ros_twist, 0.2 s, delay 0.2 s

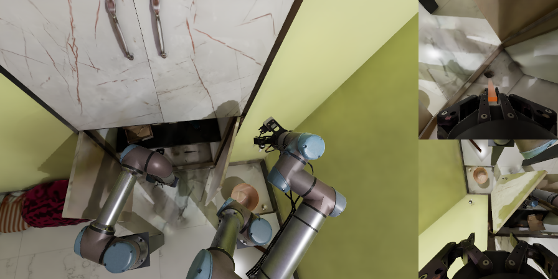R 380 -366 613, 49 1 -87, -2 100 0, 87. L 606 190 -241, 29 5 -95, 69 68 25, 20. Camera 75 6 1399, 38 -14 -92, -16 -98 9

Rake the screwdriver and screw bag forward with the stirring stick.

right_twist: {linear: {x: 0.000, y: 0.000, z: 0.000}, angular: {x: 0.00, y: 0.00, z: 0.00}}
right_gripper: {position: 0.087}
left_twist: {linear: {x: -0.011, y: 0.005, z: 0.002}, angular: {x: 0.05, y: 0.02, z: -0.07}}
left_gripper: {position: 0.000}
